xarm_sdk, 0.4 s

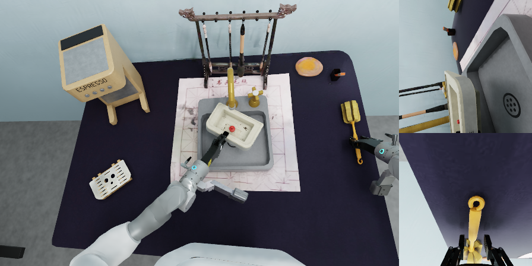R 437 -433 25, 56 5 -83, -8 100 0, 30. L 404 40 120, 82 -46 -34, -30 16 -94, 23. Camera 156 -4 860, 33 17 -93, 7 -99 -16
right.set_servo_cartesian([436.7, -433.4, 24.5, 179.7, 33.9, -175.7])
right.set_gripper_position(348)
left.set_servo_cartesian([403.6, 40.0, 119.8, -110.1, -0.3, -119.1])
left.set_gripper_position(275)

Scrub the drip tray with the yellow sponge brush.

right.set_servo_cartesian([438.9, -435.9, 41.9, 180.1, 34.2, -175.8])
right.set_gripper_position(350)
left.set_servo_cartesian([403.6, 39.9, 119.8, -110.1, -0.3, -119.1])
left.set_gripper_position(0)
